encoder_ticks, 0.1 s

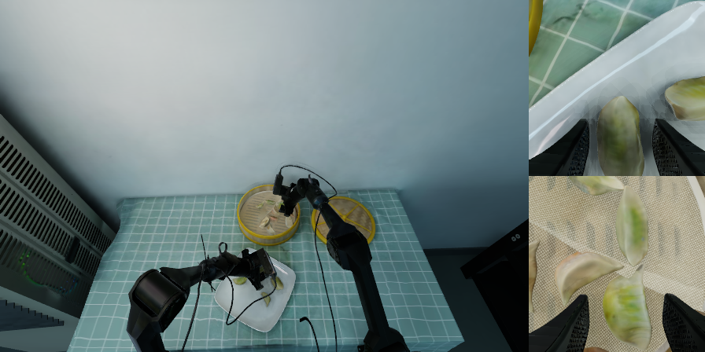R joints 15 145 -130 18 58 -66, 544 -74 49, 27 35 -90, 94 -28 18, 50. L joints -35 104 -47 -79 18 107, 278 21 30, 25 -50 -83, -93 -36 -7, 43. Camera -80 -1 950, 66 0 -75, -3 -100 -3
2222,3699,567,2249,2704,1295,50,1650,3235,1517,1152,2247,3269,43

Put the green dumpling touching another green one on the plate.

2222,3710,554,2247,2703,1301,42,1649,3241,1520,1137,2239,3283,44
